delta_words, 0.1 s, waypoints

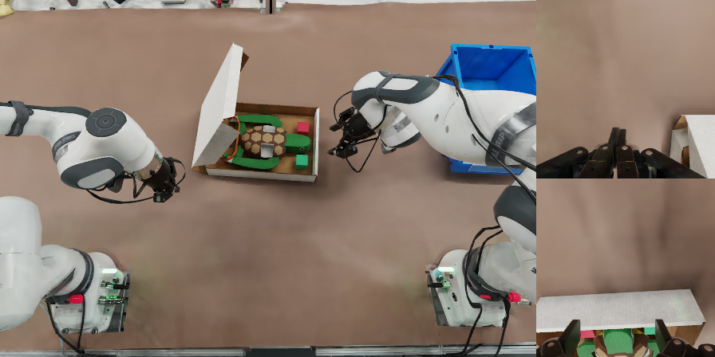R 189 954 484, -53 85 6, -12 0 -99, 76. L -259 915 320, 15 99 -1, 6 0 100, 0. Camera 1036, 0 93 36, 100 0 0

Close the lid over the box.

R right 0 tipaway 0 close 1 L left 22 down 13 away 59 cw 1 tipright 9
